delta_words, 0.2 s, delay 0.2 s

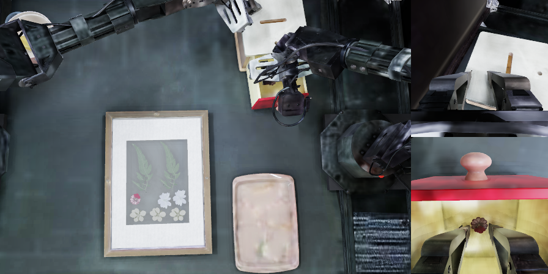R 197 783 260, 0 100 1, -99 0 -11, 23. L 139 688 408, 73 62 31, 38 1 -92, 24. Camera 810, 4 99 14, 100 -4 0

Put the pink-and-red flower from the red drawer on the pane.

R left 1 down 3 near 4 tipnear 1 close 6 L left 3 down 7 away 1 tipnear 1 tipleft 2 close 1
